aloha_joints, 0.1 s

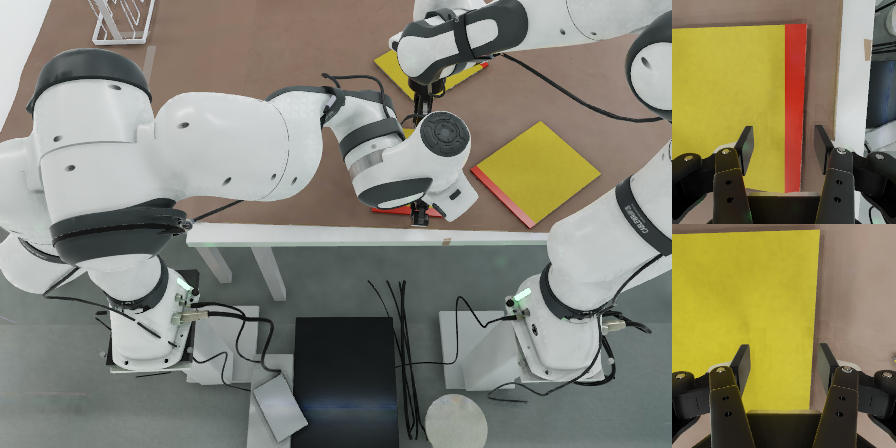R joints 12 0 20 -138 8 131 -57, 350 -140 33, -21 1 -98, 98 -6 -21, 55. L joints 39 -22 -119 -126 -10 142 22, 163 -127 33, 21 -1 -98, -98 6 -21, 55. Camera -319 8 926, 43 3 -90, 3 -100 -2
[0.678, -0.387, -2.080, -2.200, -0.166, 2.484, 0.379, 0.62, 0.211, 0.009, 0.354, -2.407, 0.134, 2.280, -0.989, 0.62]

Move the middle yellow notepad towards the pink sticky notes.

[0.675, -0.383, -2.076, -2.202, -0.167, 2.484, 0.381, 0.62, 0.210, 0.007, 0.354, -2.408, 0.136, 2.280, -0.991, 0.63]
